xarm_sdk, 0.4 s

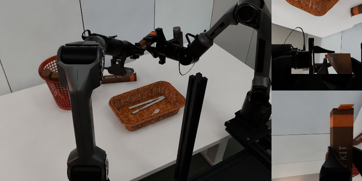R 409 -115 261, 95 25 -18, -17 -6 -98, 35. L 368 -34 269, 35 -78 -52, 85 50 -17, 49. Camera -431 415 829, 67 -38 -63, -49 -87 0
right.set_servo_cartesian([409.3, -115.1, 261.3, -100.5, -0.8, -75.1])
right.set_gripper_position(296)
left.set_servo_cartesian([367.9, -34.3, 269.0, -161.5, 56.9, 136.2])
left.set_gripper_position(420)

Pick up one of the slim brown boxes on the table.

right.set_servo_cartesian([409.4, -115.1, 261.4, -100.5, -0.8, -75.1])
right.set_gripper_position(263)
left.set_servo_cartesian([370.4, -38.1, 267.2, -161.7, 56.9, 136.0])
left.set_gripper_position(431)
